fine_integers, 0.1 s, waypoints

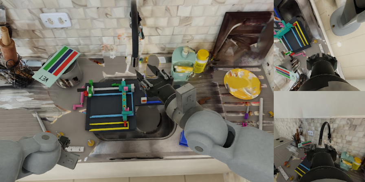R 519 -95 384, 85 44 -30, 46 -89 -1, 44. L 339 203 121, 29 7 -95, -89 38 -24, 15. Camera 126 -62 952, 48 -2 -88, -4 -100 0
51910,-9528,38419,-22645,-5344,-16495,4385,33929,20319,12058,-16014,23639,-1524,1468

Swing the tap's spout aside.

51930,-9563,38433,-22666,-5259,-16546,4342,33686,21856,11678,-19419,20985,-2182,1422
